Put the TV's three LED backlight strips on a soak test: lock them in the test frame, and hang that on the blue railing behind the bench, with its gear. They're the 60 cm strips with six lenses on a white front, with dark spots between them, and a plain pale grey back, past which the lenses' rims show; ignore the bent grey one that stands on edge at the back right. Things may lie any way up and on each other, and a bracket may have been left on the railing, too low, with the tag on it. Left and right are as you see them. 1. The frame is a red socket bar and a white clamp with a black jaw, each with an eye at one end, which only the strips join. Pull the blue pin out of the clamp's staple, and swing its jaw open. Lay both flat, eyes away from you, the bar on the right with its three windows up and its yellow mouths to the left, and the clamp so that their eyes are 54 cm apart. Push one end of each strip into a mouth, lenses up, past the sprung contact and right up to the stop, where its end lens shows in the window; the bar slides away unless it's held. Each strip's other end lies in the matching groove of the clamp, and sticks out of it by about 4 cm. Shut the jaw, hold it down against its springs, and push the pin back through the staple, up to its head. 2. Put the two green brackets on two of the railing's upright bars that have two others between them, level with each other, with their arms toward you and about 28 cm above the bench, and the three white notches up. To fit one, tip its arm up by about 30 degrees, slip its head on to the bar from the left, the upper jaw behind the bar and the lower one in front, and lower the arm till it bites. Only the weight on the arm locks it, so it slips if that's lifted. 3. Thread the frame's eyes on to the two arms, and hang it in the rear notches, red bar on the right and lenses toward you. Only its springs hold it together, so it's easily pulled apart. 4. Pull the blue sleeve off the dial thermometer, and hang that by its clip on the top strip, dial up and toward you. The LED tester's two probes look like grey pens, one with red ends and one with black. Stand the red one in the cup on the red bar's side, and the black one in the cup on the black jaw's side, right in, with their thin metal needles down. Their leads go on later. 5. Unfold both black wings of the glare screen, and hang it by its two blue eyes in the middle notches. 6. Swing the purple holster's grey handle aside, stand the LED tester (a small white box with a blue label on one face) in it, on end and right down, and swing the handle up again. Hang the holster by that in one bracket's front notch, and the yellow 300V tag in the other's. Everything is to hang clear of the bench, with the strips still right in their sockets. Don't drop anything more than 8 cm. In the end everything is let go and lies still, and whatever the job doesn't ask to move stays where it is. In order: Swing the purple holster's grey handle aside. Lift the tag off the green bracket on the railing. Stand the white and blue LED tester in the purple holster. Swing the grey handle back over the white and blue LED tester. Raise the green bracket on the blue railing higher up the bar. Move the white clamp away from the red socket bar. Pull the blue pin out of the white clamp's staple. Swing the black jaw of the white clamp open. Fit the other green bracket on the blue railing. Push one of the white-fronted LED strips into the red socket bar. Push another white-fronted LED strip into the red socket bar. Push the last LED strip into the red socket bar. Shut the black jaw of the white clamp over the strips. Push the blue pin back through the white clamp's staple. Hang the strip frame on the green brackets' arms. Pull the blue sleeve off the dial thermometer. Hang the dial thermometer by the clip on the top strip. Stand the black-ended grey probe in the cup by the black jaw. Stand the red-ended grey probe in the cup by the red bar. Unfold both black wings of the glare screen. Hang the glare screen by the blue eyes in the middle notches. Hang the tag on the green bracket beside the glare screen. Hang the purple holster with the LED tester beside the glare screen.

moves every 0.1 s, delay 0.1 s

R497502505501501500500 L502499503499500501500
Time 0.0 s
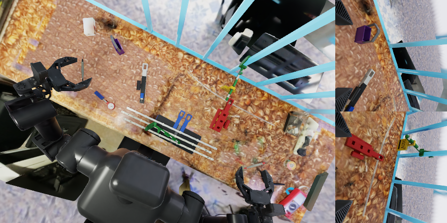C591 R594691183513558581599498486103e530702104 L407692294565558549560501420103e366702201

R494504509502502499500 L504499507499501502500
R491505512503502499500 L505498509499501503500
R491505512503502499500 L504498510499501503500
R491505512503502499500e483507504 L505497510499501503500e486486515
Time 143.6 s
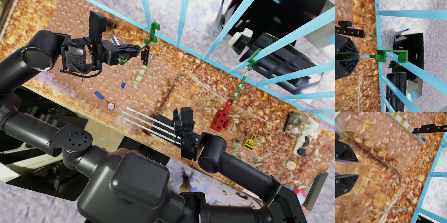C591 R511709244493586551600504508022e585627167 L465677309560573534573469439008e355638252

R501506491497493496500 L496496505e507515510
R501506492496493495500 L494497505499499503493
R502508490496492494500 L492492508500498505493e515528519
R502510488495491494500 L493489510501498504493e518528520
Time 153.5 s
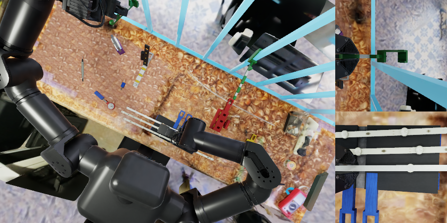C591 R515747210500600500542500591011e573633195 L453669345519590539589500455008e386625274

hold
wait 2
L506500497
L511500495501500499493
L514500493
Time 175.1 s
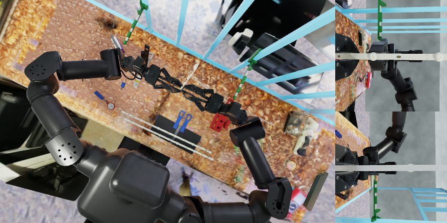C591 R512673267411500545545500589024e588653158 L513685267589499455455500411011e379659272

R500500500500500500507
hold
hold
hold
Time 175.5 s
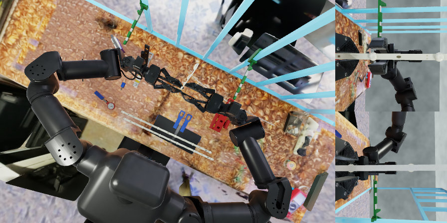C591 R512673268411500545545500589030e588654158 L513685267589499455455499411011e378659272

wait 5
R505499497 L495499497
R509500494 L489498495501500501490
R513500493 L486498494
R513500493 L486498494
R513500493 L486499493500500502490
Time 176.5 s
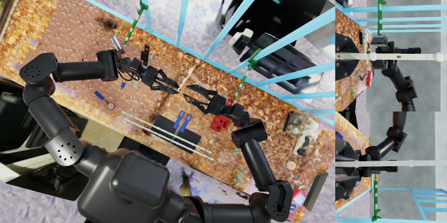C591 R515672265410500544544500590030e588653155 L509684264589500455455500411011e374658270

R513500493 L486499494
R511500494 L489498496
R509502493499501499500 L491502501502499503490
R509504490 L492505504503500505490
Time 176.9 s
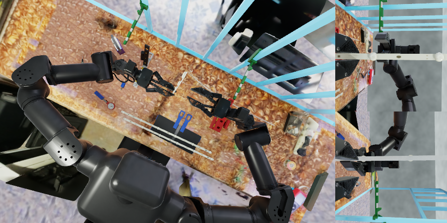C591 R520673262411501545545500589030e588653151 L504684263589503455455499411011e370656267

R508505487499500498500 L492505507503500505490
R508505487498500497500 L493504508503500505490
R508505488498500497500 L492505508503500505490
R508504488 L492504508504500505490
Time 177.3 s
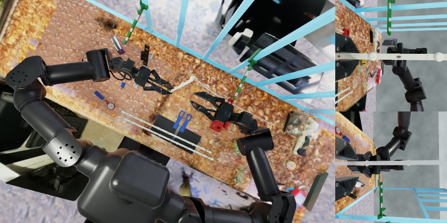C591 R523674257411505545545500589030e588652147 L501687265589512455455499411011e368654266

R504503492 L495503505502499503490
R505505493499500498500 L497502505502499503490
R507507492498500496500 L497505504503500505490
R510508491498500496500 L496505506503500505490
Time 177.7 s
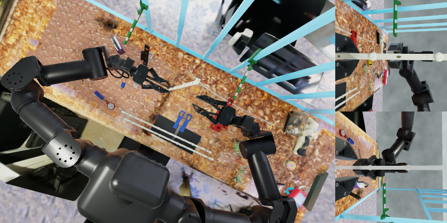C591 R525676254411508545545500589030e588651144 L499689267588517456455499410011e367653265

R510507491498500496500 L496504506503500505490
R510508491497500496500 L495505506503500505490
R510507491498500496500 L496504506504500505490
R506505494 L497502503502500503490
